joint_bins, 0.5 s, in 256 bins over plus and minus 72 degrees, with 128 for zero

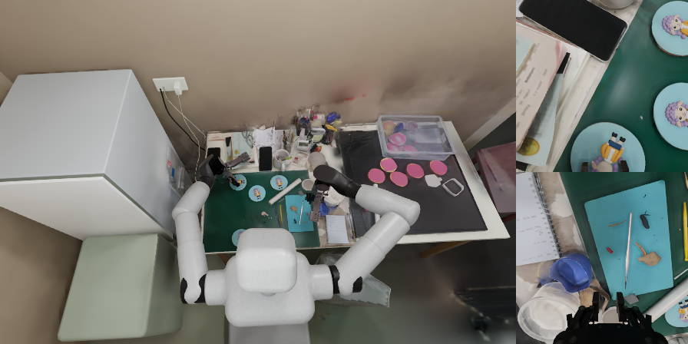R joints 106 51 -127 -99 -8 -27 60, 396 -255 130, 1 1 -100, 28 96 1, 21. L joints -77 14 117 -32 -63 27 -44, 594 138 31, 16 -30 -94, -88 -48 0, 42. Camera -90 19 1364, 48 -1 -88, -6 -100 -2

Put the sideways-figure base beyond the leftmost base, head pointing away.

128 128 128 128 128 128 128 75 130 127 128 131 128 127 128 122
